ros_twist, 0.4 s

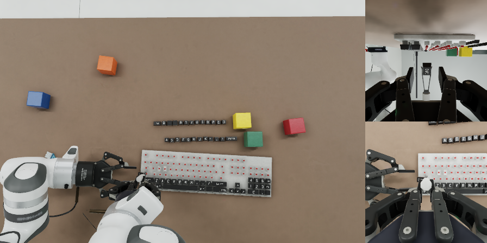R 369 127 149, 35 -2 -94, -7 -100 0, 15. L 378 167 66, -6 -96 -27, 100 -6 -1, 42. Camera 457 4 867, 11 0 -99, -1 -100 0

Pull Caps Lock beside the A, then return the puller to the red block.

right_twist: {linear: {x: 0.000, y: 0.002, z: 0.003}, angular: {x: 0.00, y: 0.01, z: 0.00}}
right_gripper: {position: 0.000}
left_twist: {linear: {x: -0.001, y: -0.030, z: 0.000}, angular: {x: -0.19, y: 0.01, z: -0.01}}
left_gripper: {position: 0.042}
